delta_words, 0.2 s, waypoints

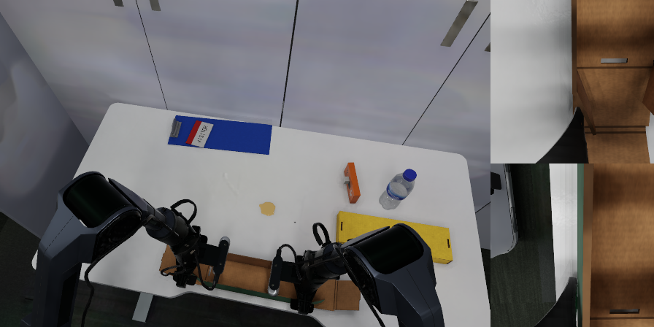R 137 943 202, -8 100 1, 17 0 98, 80. L -131 903 251, 0 100 0, -18 0 -98, 70. Camera 958, 0 85 52, 100 0 0

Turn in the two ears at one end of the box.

R right 0 tipaway 0 close 2 L right 3 down 4 near 1 tipaway 0 close 25
